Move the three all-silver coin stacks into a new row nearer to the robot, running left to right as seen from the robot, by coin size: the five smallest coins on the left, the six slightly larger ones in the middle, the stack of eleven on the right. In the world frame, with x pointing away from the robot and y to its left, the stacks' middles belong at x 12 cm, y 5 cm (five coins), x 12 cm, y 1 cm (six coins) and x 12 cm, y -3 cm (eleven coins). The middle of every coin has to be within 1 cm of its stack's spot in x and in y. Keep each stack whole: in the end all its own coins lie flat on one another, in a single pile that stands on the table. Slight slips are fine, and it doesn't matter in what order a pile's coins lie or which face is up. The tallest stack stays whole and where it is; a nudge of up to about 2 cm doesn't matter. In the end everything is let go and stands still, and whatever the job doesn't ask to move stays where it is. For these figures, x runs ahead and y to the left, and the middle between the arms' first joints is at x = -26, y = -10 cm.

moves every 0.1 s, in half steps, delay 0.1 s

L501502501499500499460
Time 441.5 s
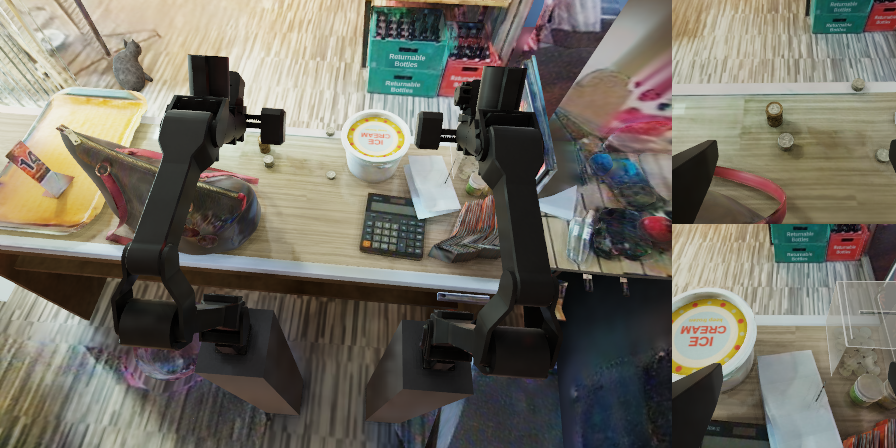C559 R558638383504564577600501493086 L454642391507565575600500491079

L503506503499502499460
L510512513499506499468
L516518521499510499489
L526534537497516500507
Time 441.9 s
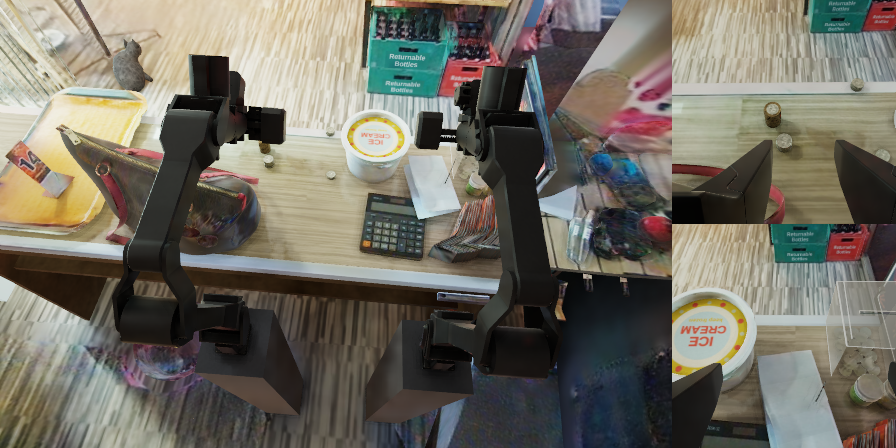C559 R558638383504564577600501493086 L456644393509566574599499488041

L534542548497520500500
L544558563496526501500
L552566573494532503500
L559578583494536503500
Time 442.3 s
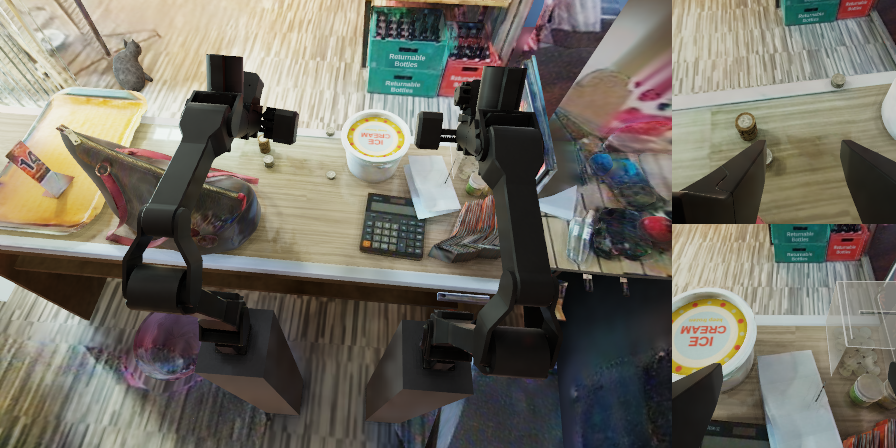C559 R558638383504564577600501493086 L463655405521569570596499472037

L564584589494538503500
L567590591496540504500
L566592593496540504500
L562592586496538504500
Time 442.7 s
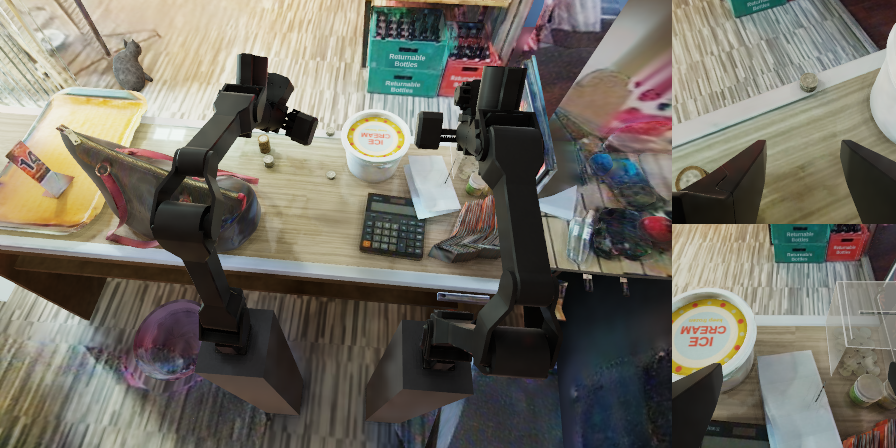C559 R558638383504564577600501493086 L476674423537572559585499447037

L557588582496536504500
L547578569496530504500
L542572558497524503500
L530562541499518501500
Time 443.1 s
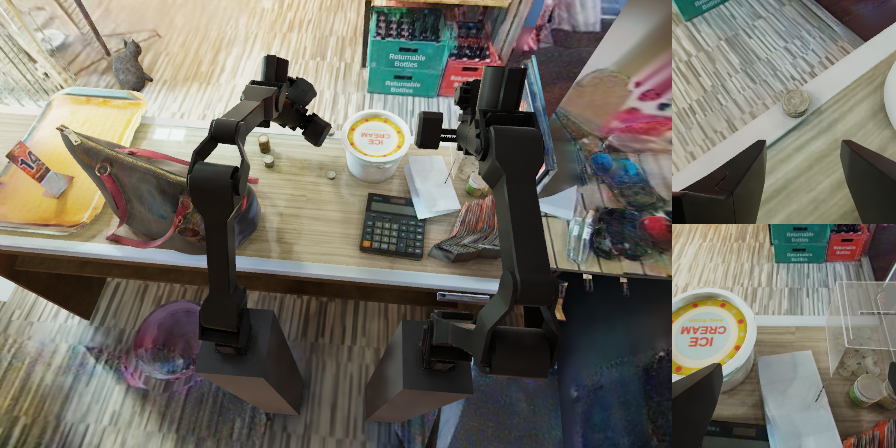C559 R558638384504564577600501493086 L486691437547574547572499430037

L524552529499514501500
L514536517499508501500
L506526508
L501514504
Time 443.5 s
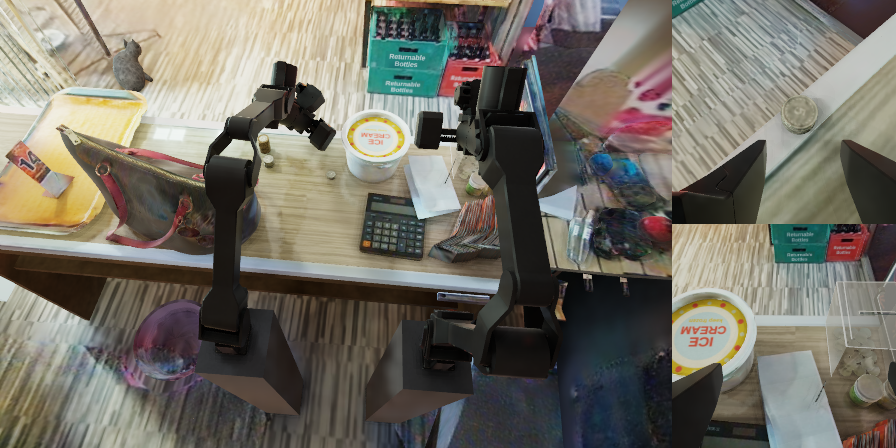C559 R558638384504564577600501493086 L489699441549575543567498426037

L500506503
hold
L504500499
hold
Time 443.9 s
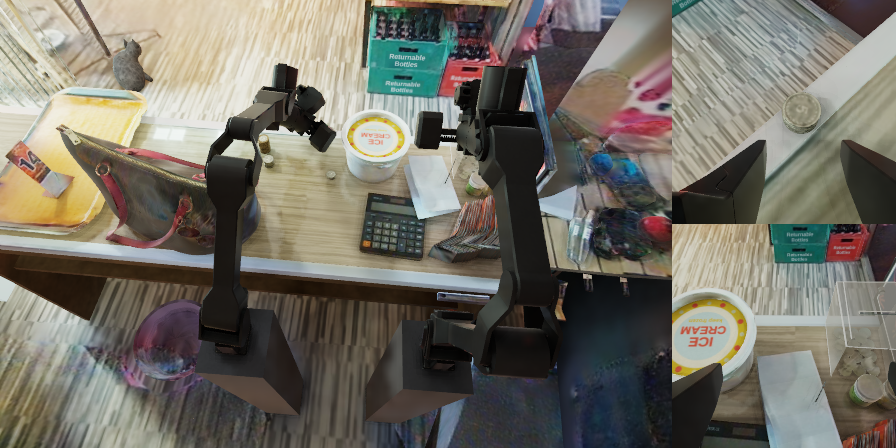C559 R558638384505564577600501493086 L489700441550575543567498426037

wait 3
L500504500
L501504501
L504516504
L507522507500502500500
L517526514
L523524520501504501500
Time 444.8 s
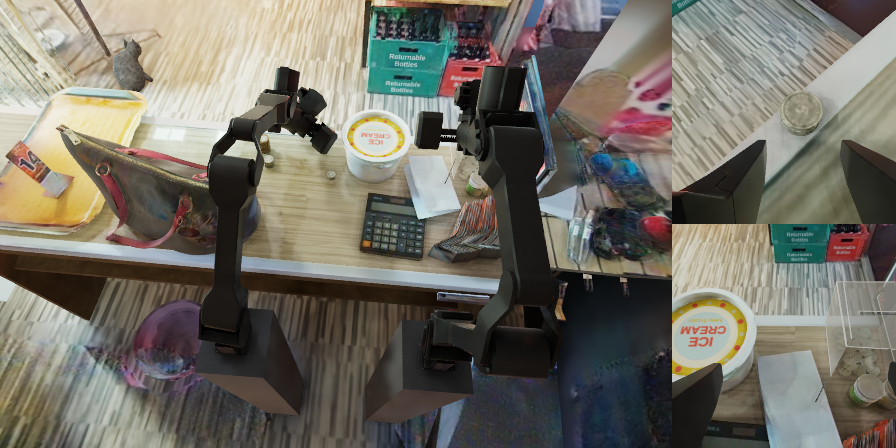C559 R558638384505564577600501493086 L491704443550575543566498425037

L526516520501506499500
L524510518
L517506514
L510510510
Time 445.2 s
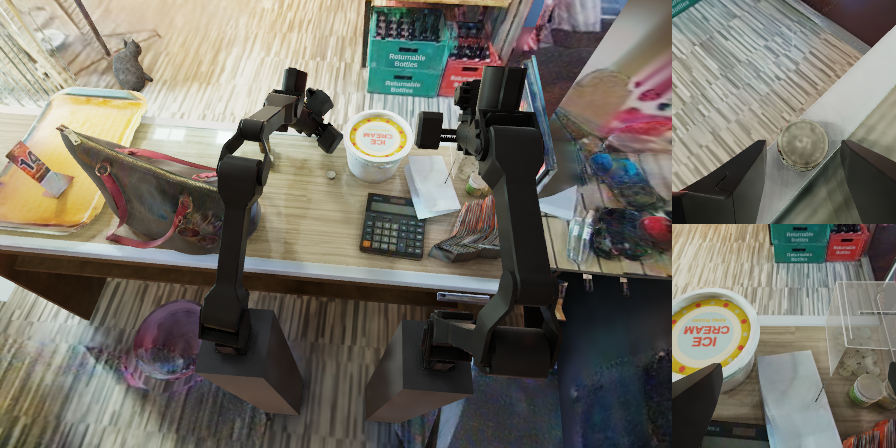C559 R558638384505564577600501493086 L495706446552574542564499423037

L501512504
L500510500
L500504500500502503494
L500506500499502501494
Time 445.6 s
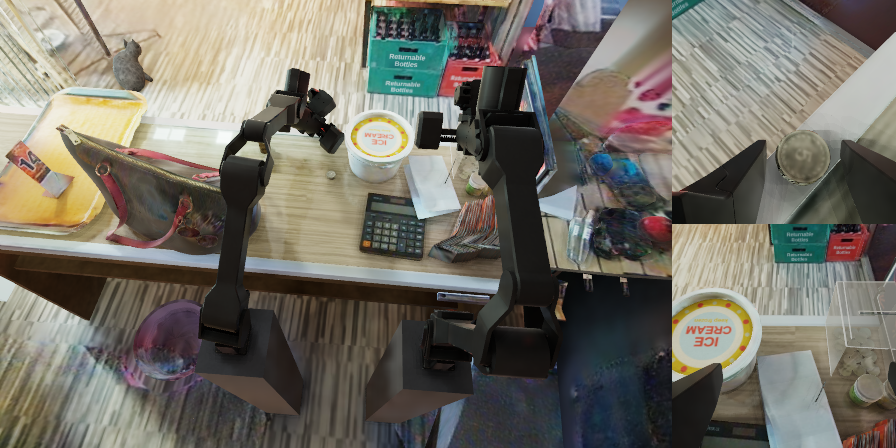C559 R558638384505564577600501493086 L496707447552574542564499423031

L499504501500500500489
L500504497500500500489
L499506499499500501489
L500504497497500500489
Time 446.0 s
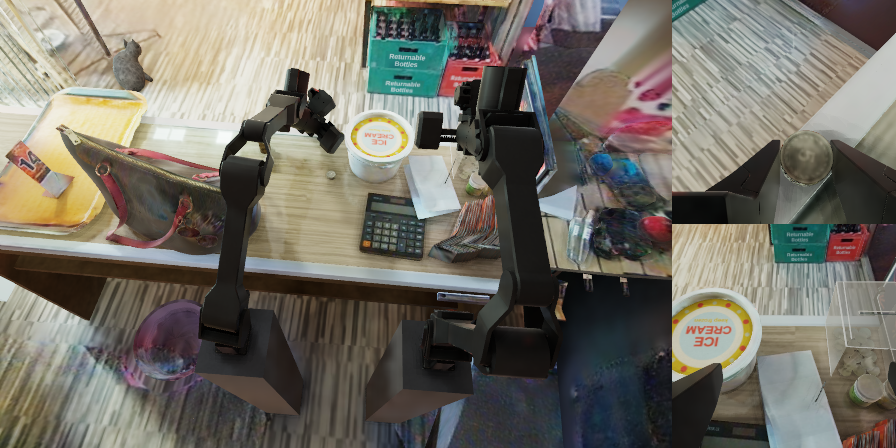C559 R558638384505564577600501493086 L496707447552574542564499423022

L500502500500500500489
L500502500500500500489
L501500499500500500490
L501500499500500500504
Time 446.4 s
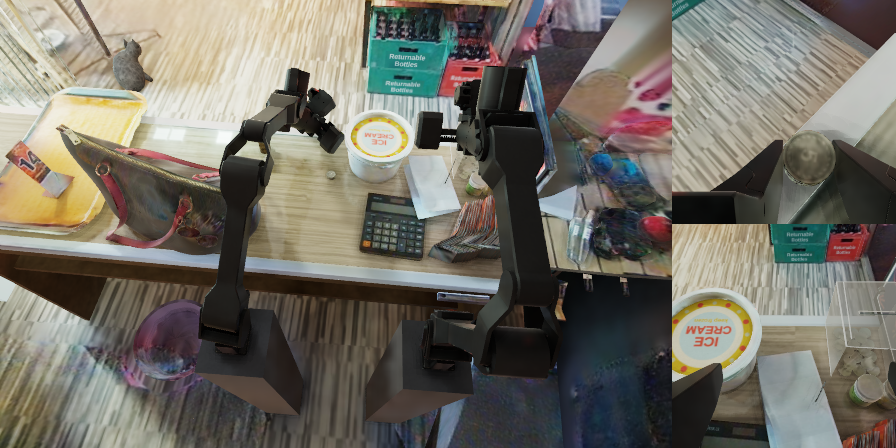C559 R558638384505564577600501493086 L496707447552574542564499423021

hold
L500500500
L500494500
L494490497
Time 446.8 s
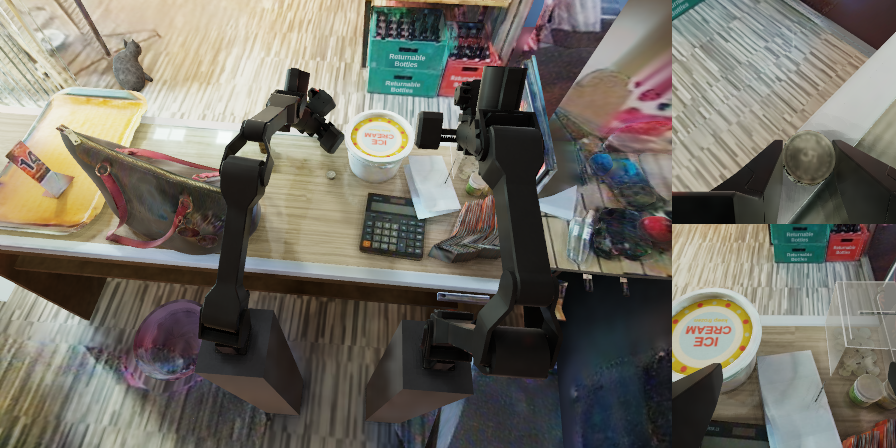C559 R558638383505564577600501493086 L496707447552575542564499423021

L489490492500498500500
L479486490500496500500
L473480490501494499500
L473474490503494500500
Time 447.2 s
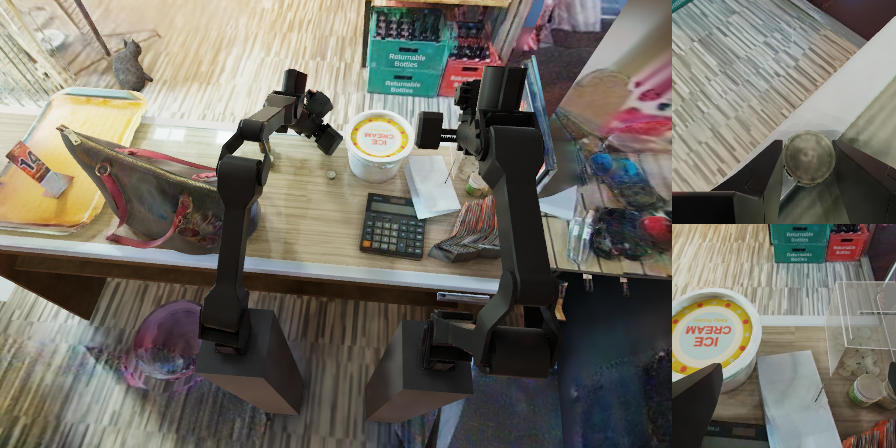C559 R558638383505564577600501493086 L491706444550575542566498425021

L476474490503494500500
L483476494
L489484497
L493488501
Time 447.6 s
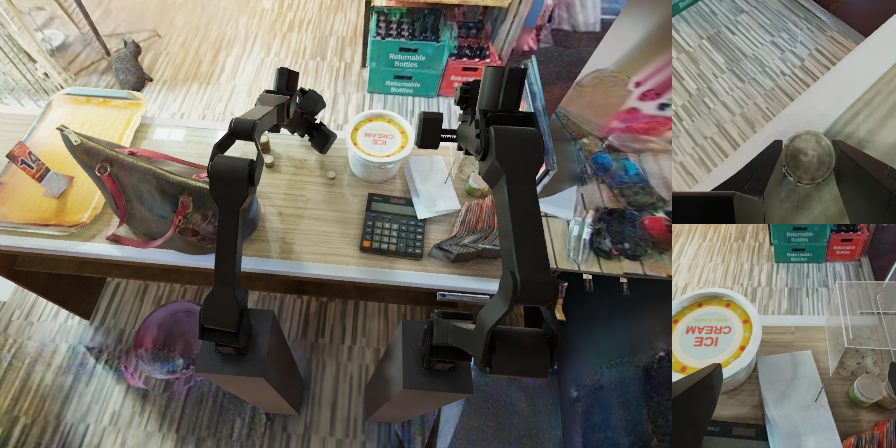C559 R558638384505564577600501493086 L489703442549575544567499426021

L496492501
L500494500
L500492503
L500494503
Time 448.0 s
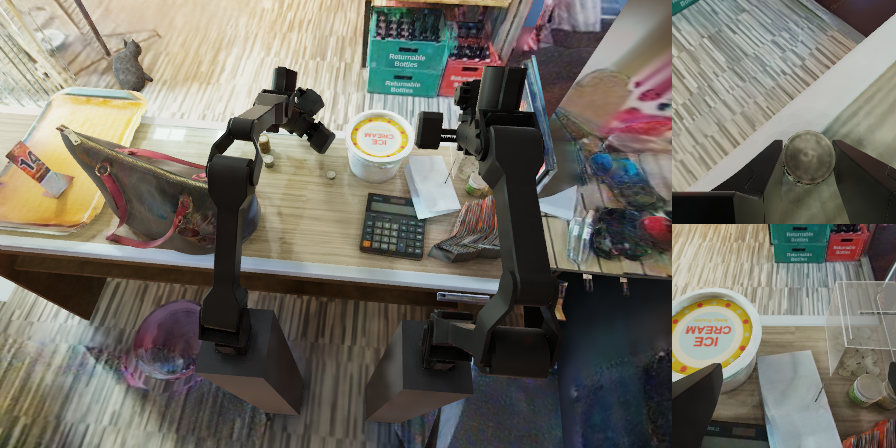C559 R558638384505564577600501493086 L488703442549575544568498426021

L500492503
hold
hold
hold
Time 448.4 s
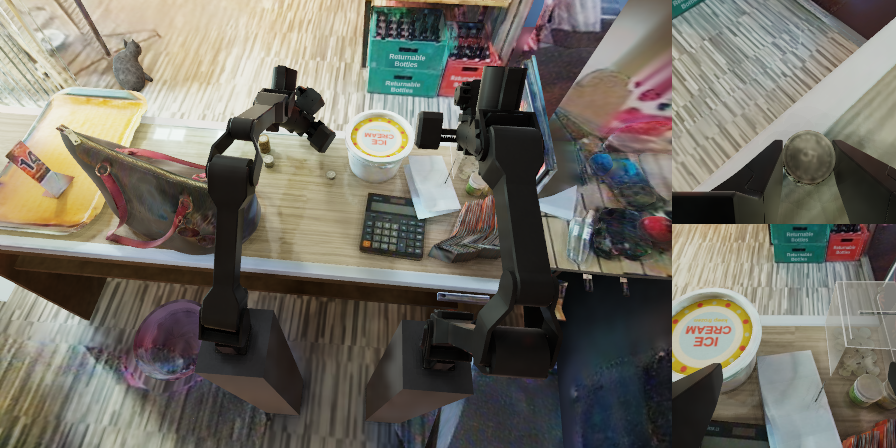C559 R558638384505564577600501493086 L488702443550575544568499426021

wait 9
L499498501
L500496500
L501482499
L501470499
L500458494500496500500
L500454492500494500500
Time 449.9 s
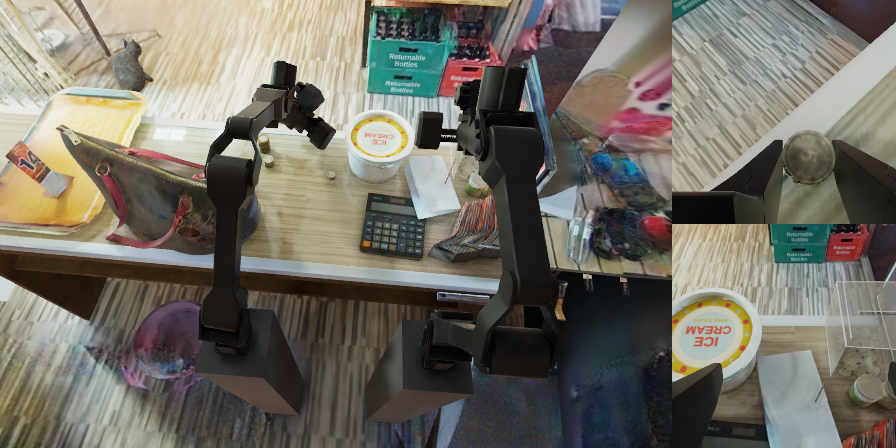C559 R558638384505564577600501493086 L488695442549575545568499427021

L501464467497482500500
L502466449499470499500
L499484421497452500500
L495498400497440500500
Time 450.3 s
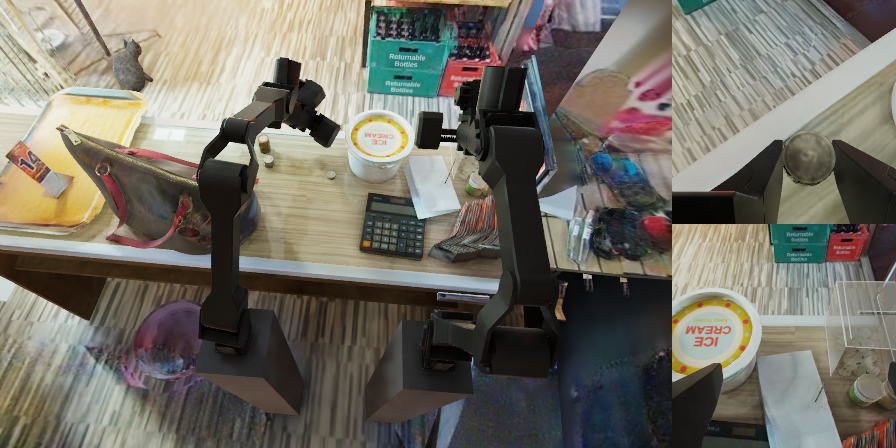C559 R558638384505564577600501493086 L489690432540575552581499441021

L485514384496428499500
L478524377496424499500
L466534383496426499500
L458542391496432499500
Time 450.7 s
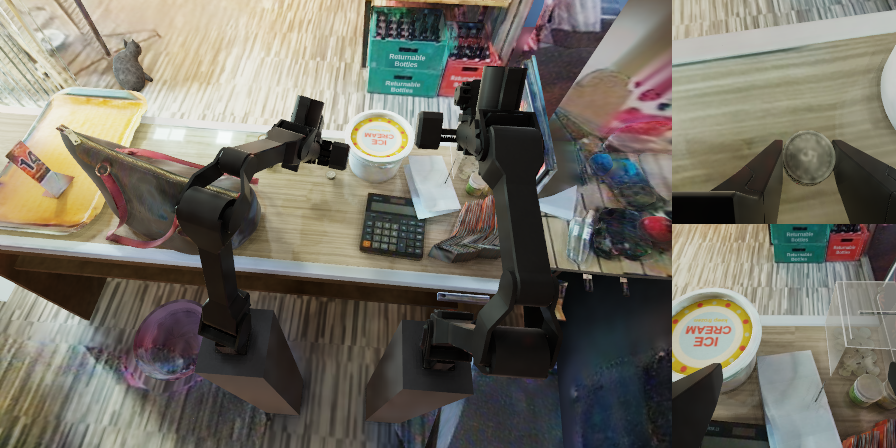C559 R558638384505564577600501493086 L485693408508577563599500488021

L462548415499446499500
L470548437500458500500
L480546463500476500500
L487542482500486500500
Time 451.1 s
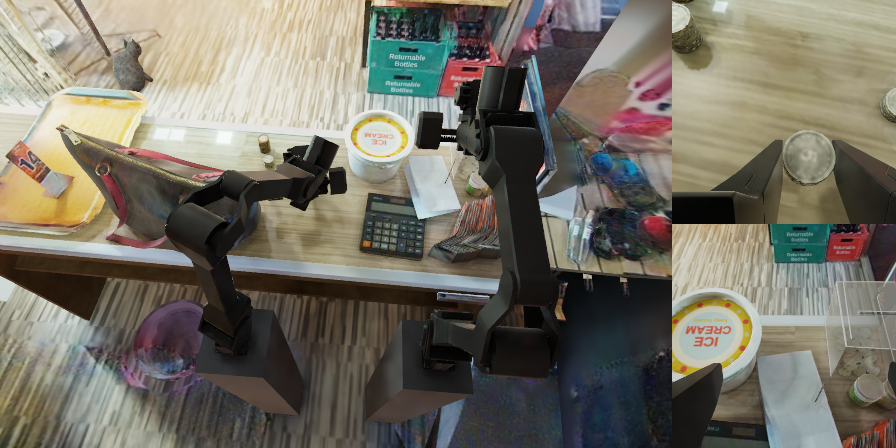C559 R558638384505564577600501493086 L479702394488577563598501518021

L494532494
L500526497
L499516499
L499510499
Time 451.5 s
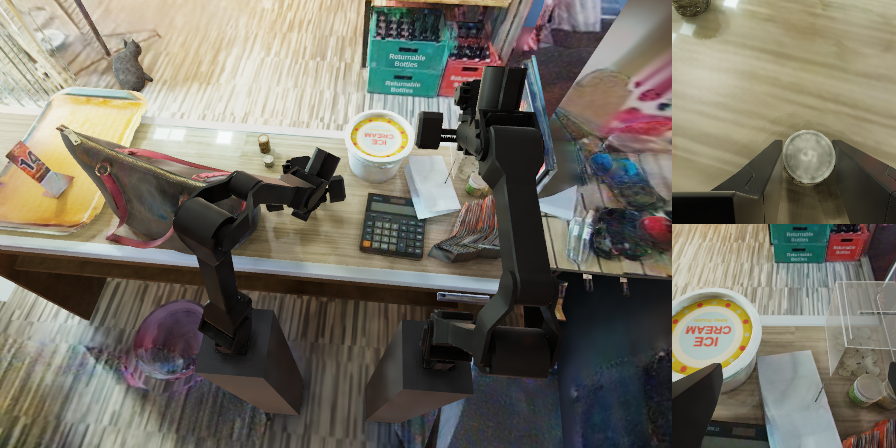C559 R558638384505564577600501493086 L478707393487577563598501519021

L497504500500500500520
L500502500500500500520
L499502499499500501514
hold
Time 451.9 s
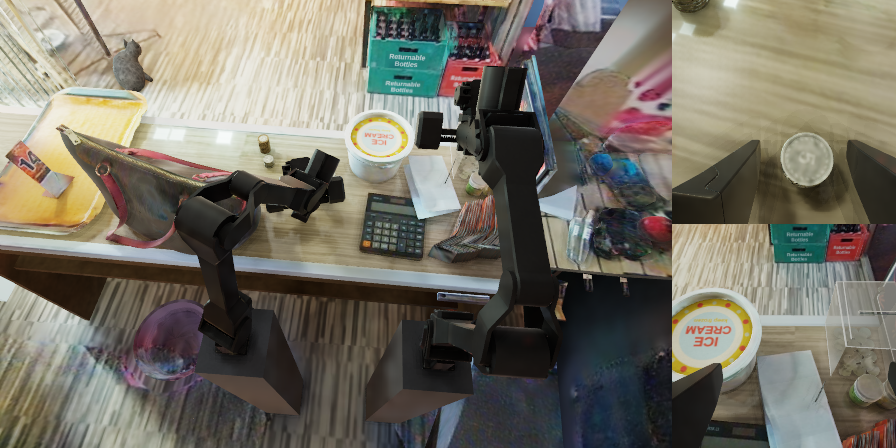C559 R558638384505564577600501493086 L478707393487577563598501520040

hold
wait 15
L500498500
L500494500
L502480510
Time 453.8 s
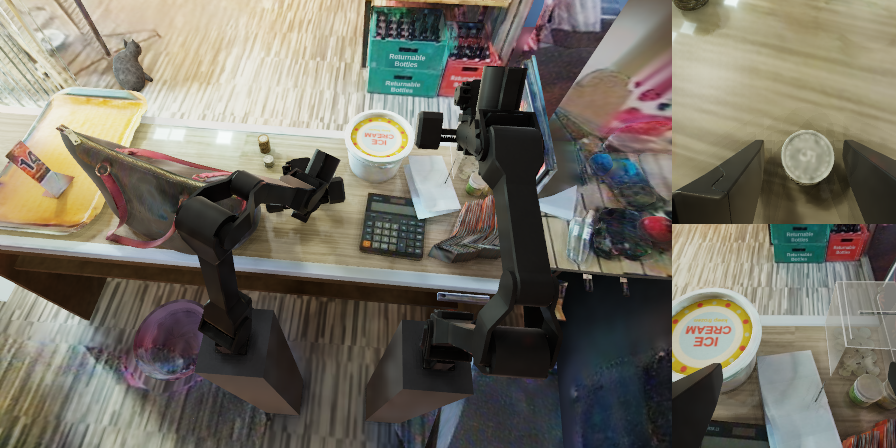C559 R558638384505564577600501493086 L478706393487577562598501520040

L502468518
L503454548
L505450575500502497500
L487452593491518497500
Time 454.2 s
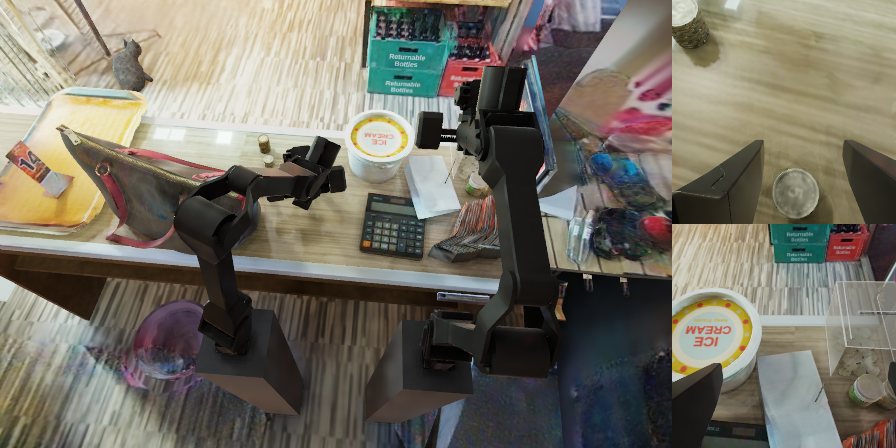C559 R558638384505564577600501493086 L479698405488578562598500518040

L468462595483534500500
L436478574470556502500
L416494549462572505500
L408512519460572509500
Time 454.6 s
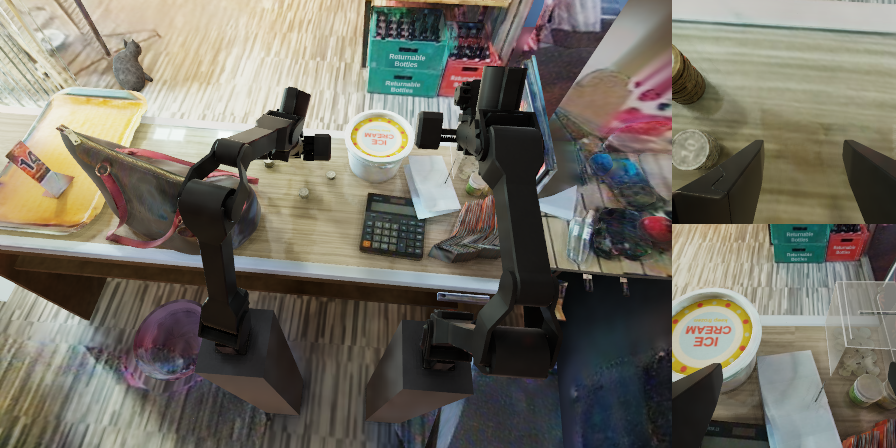C559 R558638384505564577600501493086 L467695418507588547599500485040

L414522499468568513500
L442520493479544510500
L466514495489524506500
L490504499496508501500
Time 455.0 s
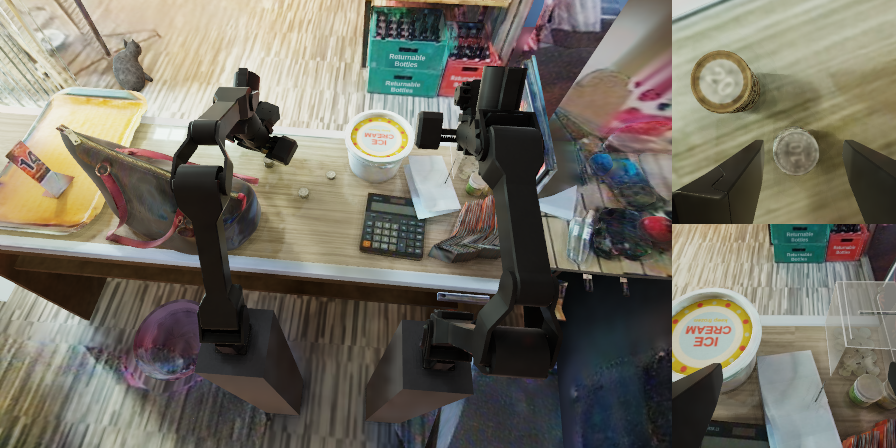C559 R558638384505564577600501493086 L455698418515595527589500454040

L496500499
hold
hold
hold
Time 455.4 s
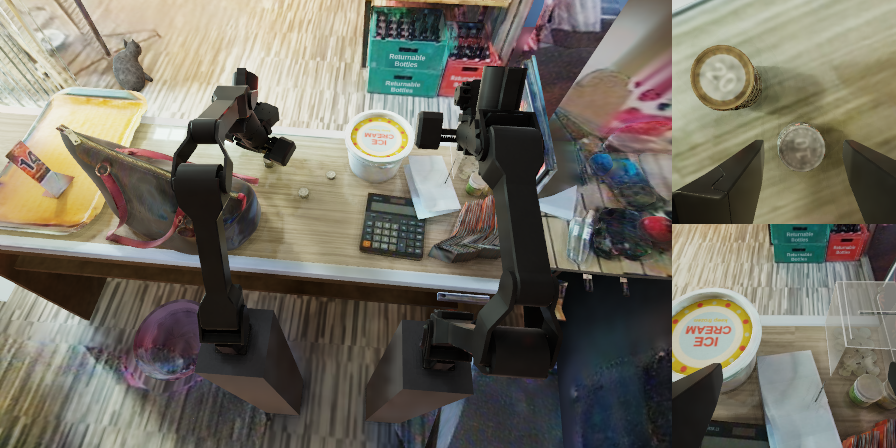C559 R558638384505564577600501493086 L454699418515595526588500452040

hold
L501500501
L501504501
L500514500
L501522501
L503530500
L500532503
L501532501
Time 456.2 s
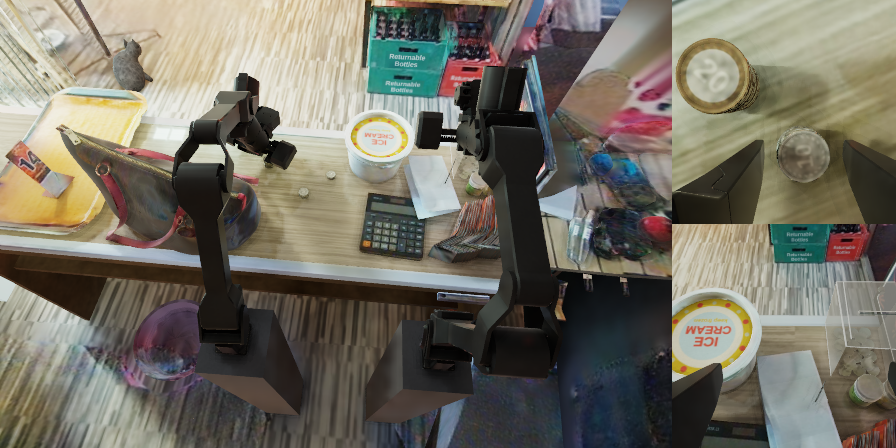C559 R558638384505564577600501493086 L455705418515595526588499452040

L500530500
L500518500
L500510500
L500504500500500500494
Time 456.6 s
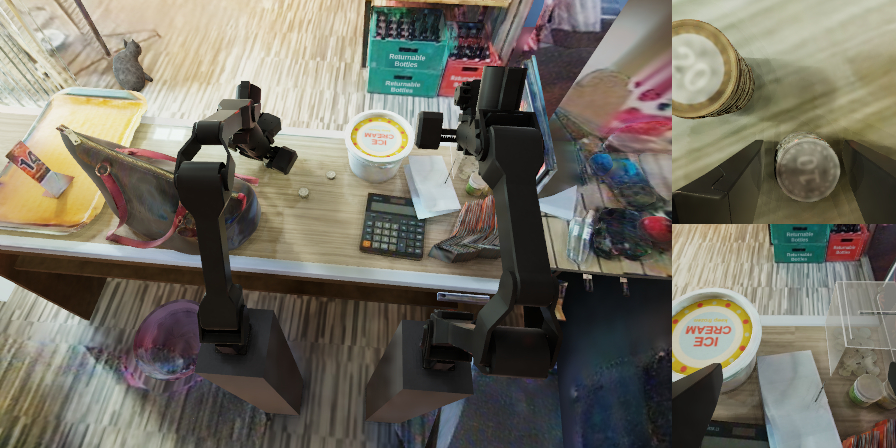C559 R558638384505564577600501493086 L455707418515595526588500452040

L501504499500500500494
L503504500500500500489
L503502497499502501489
L499504499499500501494
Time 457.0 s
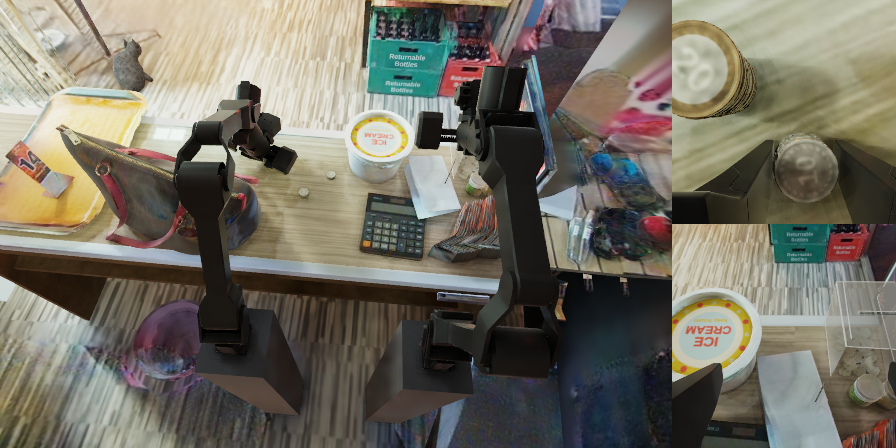C559 R558638384505564577600501493086 L454707418515595527588500452025

L501502499500500500489
L501502499500500500494
L501502499500500500494
L501500499499500499489
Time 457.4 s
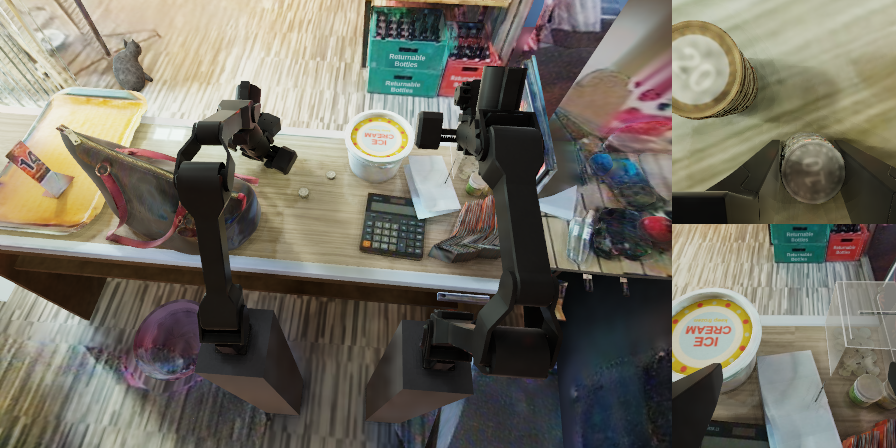C559 R558638384505564577600501493086 L454707418514595527588500452023

L501496499499500501494
L501488496499500501494
L504480493500500500494
L510476484500500500505
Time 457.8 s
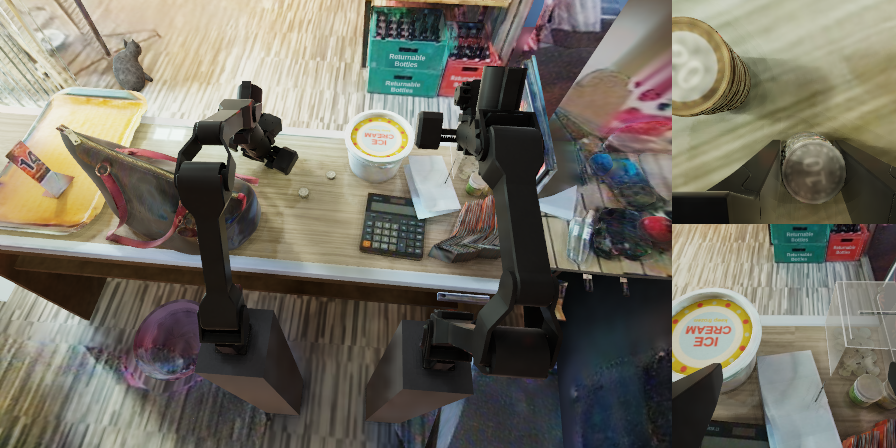C559 R558638384505564577600501493086 L455706417514596526588499452023

L517470477
L518480476
L515486479
L507494487
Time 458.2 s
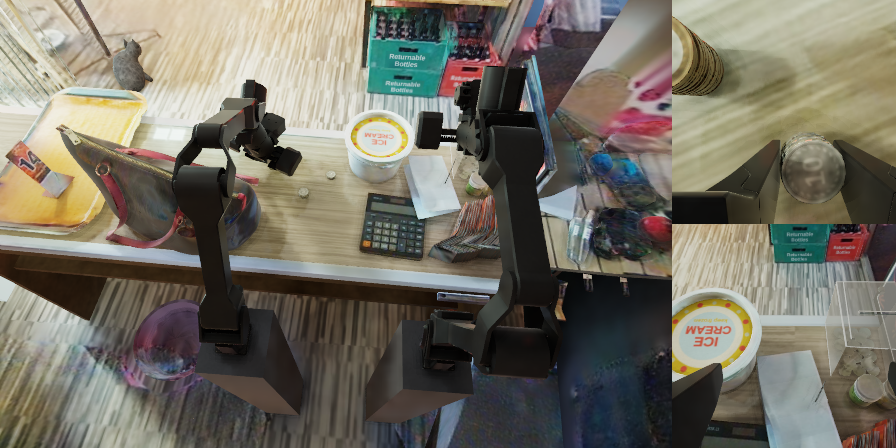C559 R558638384505564577600501493086 L458703412515596525588499452023

L503494497
L500496503
L500494503
L499494504
L500496503
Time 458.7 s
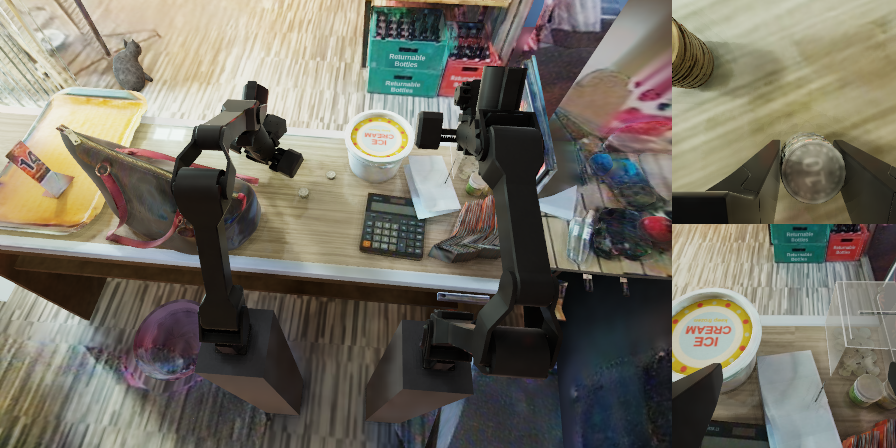C559 R558638384505564577600501493086 L459702412514596526588500452023

hold
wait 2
L504498496500502500500
L508498494500506500500
L530494481500518500500
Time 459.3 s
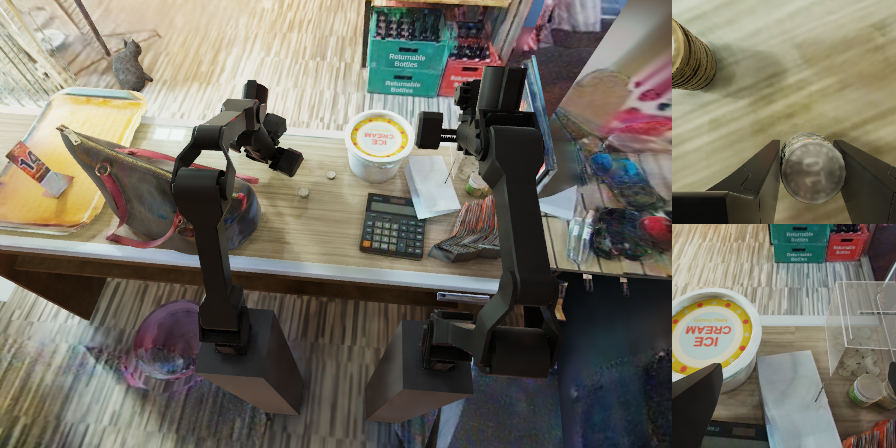C559 R558638384505564577600501493086 L459702412514595526587500451023

L545490471500526500500
L570492457500538500500
L583496447500546500500
L591500441500552500500
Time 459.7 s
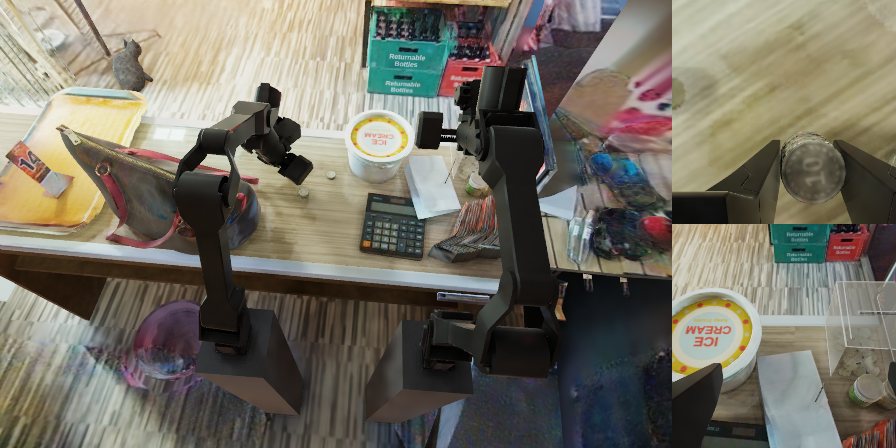C559 R558638384505564577600501493086 L472700404521595522573500432023

L591500441500552500500
L576504451499542501500
L562504460500536500500
L537512477500522500500
